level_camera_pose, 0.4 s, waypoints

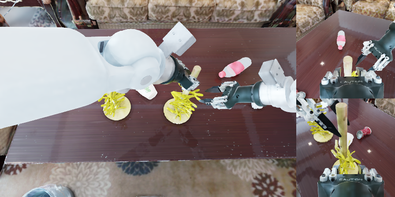R 210 501 264, -52 77 37, 57 0 82, 50. L 150 416 284, 60 71 36, 50 0 -86, 44. Camera 707, 1 89 45, 100 -1 0
R553625316448577537557500582050 L538604321560571536550500414044

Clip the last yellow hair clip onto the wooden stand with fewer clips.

R560609310447577537557500582050 L526597318567566533544500410050
